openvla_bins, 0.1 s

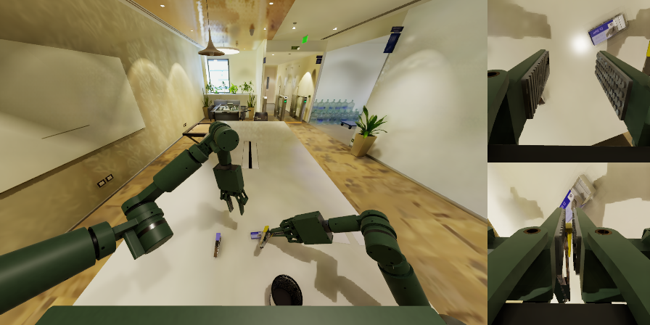R 131 300 585, -64 42 64, 47 88 -11, 6. L -31 200 578, 13 86 49, 91 8 -40, 42. Base. Camera 646, 0 -85 -52

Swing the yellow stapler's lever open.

111 124 131 137 117 140 0 128 128 128 128 128 128 135 128 128 128
